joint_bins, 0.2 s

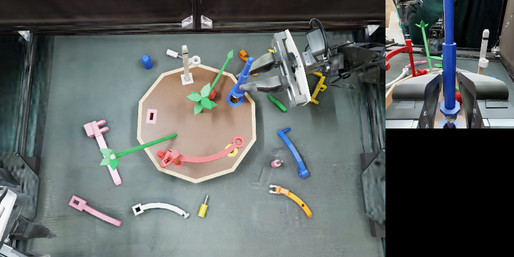R joints -60 21 38 -74 -82 30, 222 -91 160, -22 98 1, 98 22 0, 15. L joints -18 -44 46 -3 59 4, -76 248 212, -20 -46 -87, 93 -37 -1, 24. Camera 2 5 718, 22 1 -98, -1 -100 -1

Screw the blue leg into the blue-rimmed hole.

127 129 127 127 128 128 0 128 128 128 128 128 128 98
